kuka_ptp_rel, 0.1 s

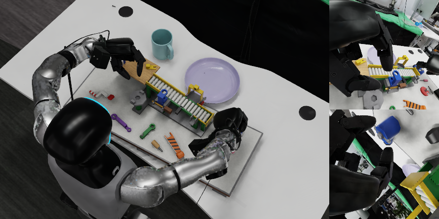R joints -75 -43 129 32 0 16 -38, 401 -198 87, 35 -33 -88, 66 75 -2, 43, tips -11 57 132, -10 111 130, -48 45 62. L joints -60 57 -75 44 -40 -47 -20, 331 130 224, -24 -57 -79, -65 69 -31, 24, tips 5 -74 130, 7 -101 130, -40 -46 63. Camera -286 -384 1383, 42 27 -86, 55 -84 0

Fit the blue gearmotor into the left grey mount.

R: PTP_REL {A1 -0.01, A2 -0.03, A3 -0.05, A4 0.09, A5 0.07, A6 0.09, A7 0.13}
R: GRIP(48.8)
L: GRIP(21.9)
